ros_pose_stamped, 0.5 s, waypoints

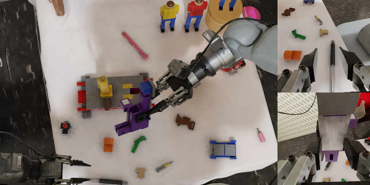R 330 -46 250, -33 92 -23, 89 22 -40, 34. L 225 148 102, -22 -81 -55, -97 23 6, 33. Camera 107 33 1359, 23 -6 -97, -25 -97 0
right_pose: {position: {x: 0.3301, y: -0.0464, z: 0.2496}, orientation: {x: -0.575, y: -0.531, z: -0.243, w: 0.573}}
right_gripper: {position: 0.0339}
left_pose: {position: {x: 0.2245, y: 0.1481, z: 0.1022}, orientation: {x: 0.556, y: -0.681, z: 0.275, w: 0.388}}
left_gripper: {position: 0.0326}

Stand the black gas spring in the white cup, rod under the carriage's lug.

right_pose: {position: {x: 0.3300, y: -0.0464, z: 0.2495}, orientation: {x: -0.574, y: -0.531, z: -0.243, w: 0.573}}
right_gripper: {position: 0.0000}
left_pose: {position: {x: 0.2101, y: 0.1390, z: 0.0394}, orientation: {x: 0.507, y: -0.769, z: 0.216, w: 0.324}}
left_gripper: {position: 0.0313}
